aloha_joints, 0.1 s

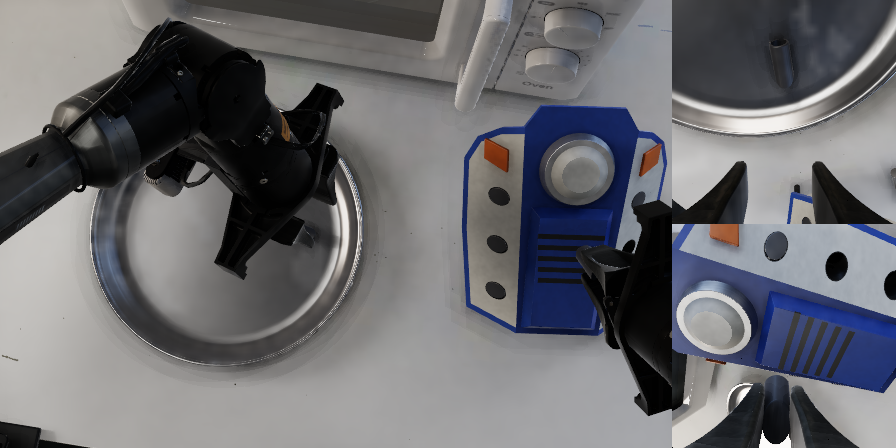R joints -2 61 -30 39 38 40, 247 -210 165, 52 38 -76, -72 -27 -63, 13. L joints -30 107 -75 -22 60 -97, 263 25 107, -12 -33 -94, 95 -31 -1, 33. Camera 83 -32 893, 22 4 -98, 18 -98 0
[-0.522, 1.874, -1.305, -0.389, 1.041, -1.686, 0.34, -0.026, 1.060, -0.531, 0.685, 0.655, 0.691, 0.13]

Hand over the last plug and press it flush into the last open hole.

[-0.548, 1.887, -1.272, -0.246, 1.001, -1.846, 0.34, -0.106, 1.085, -0.512, 0.587, 0.631, 0.808, 0.08]
